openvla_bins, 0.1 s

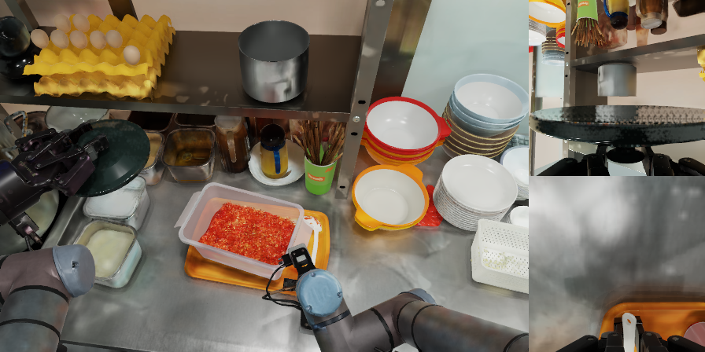R 113 278 937, 6 25 97, -99 -13 10, 14. L -271 -63 592, 64 -59 48, -76 -49 42, 38. Camera 957, -5 -60 -80

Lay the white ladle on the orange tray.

128 128 128 128 128 128 1 128 128 128 128 128 128 1
